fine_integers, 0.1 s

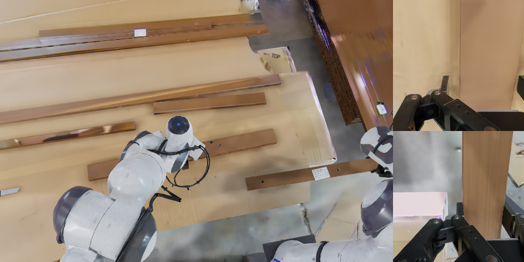R 278 -686 113, 0 0 -100, -100 2 0, 49. L 470 11 14, 0 1 -100, 100 3 0, 84. Camera 97 19 1260, 35 -6 -93, -18 -98 0
27842,-68597,11339,21996,-22419,4,4879,47044,1145,1429,-21810,-22580,-121,8362

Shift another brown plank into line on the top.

27845,-68617,11337,22015,-22399,20,870,47156,811,1628,-21804,-22623,20,8370
